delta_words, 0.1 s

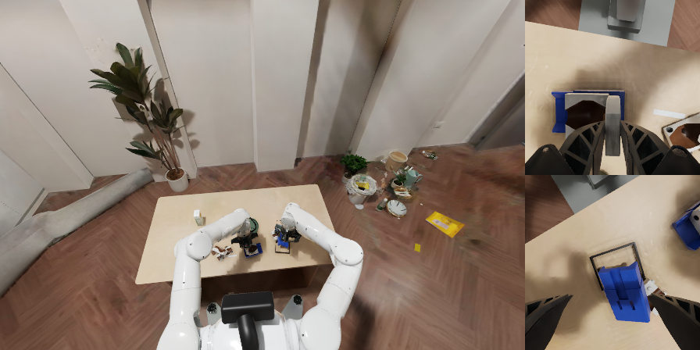R 138 1131 574, 0 100 0, -92 0 38, 79. L -95 1175 541, 4 99 -11, -96 1 -28, 13. Camera 1257, 0 73 68, 100 0 0

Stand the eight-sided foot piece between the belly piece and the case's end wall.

R right 0 tipaway 0 L left 1 down 8 near 1 tipaway 0 close 13
